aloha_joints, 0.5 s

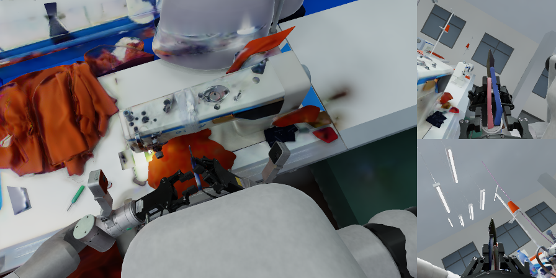R joints -32 9 -20 -108 55 -12 64, 246 -11 270, 44 60 67, 86 -7 -50, 14. L joints -34 69 87 -116 -85 -27 -49, 226 23 232, 10 -95 29, -86 7 50, 36. Camera 90 15 857, 33 -10 -94, -33 -94 -1
[-0.593, 1.197, 1.523, -2.021, -1.491, -0.474, -0.857, 0.52, -0.558, 0.155, -0.355, -1.885, 0.969, -0.206, 1.118, 0.20]

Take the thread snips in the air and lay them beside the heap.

[-0.602, 1.175, 1.519, -2.031, -1.482, -0.464, -0.827, 0.51, -0.558, 0.154, -0.355, -1.885, 0.969, -0.206, 1.118, 0.00]
